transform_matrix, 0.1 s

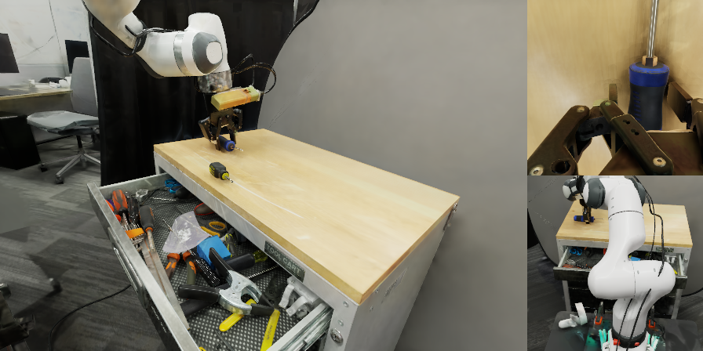R 753 287 16, 19 0 -98, -98 -2 -19, 54. Camera 320 -367 265, 62 67 -41, 75 -65 7
matrix: 0.023 -0.981 0.194 0.753 -1.000 -0.023 -0.001 0.287 0.005 -0.194 -0.981 0.016; gripper: 0.054

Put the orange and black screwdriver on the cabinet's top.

matrix: 0.007 -0.982 0.190 0.752 -1.000 -0.008 -0.006 0.286 0.008 -0.190 -0.982 0.016
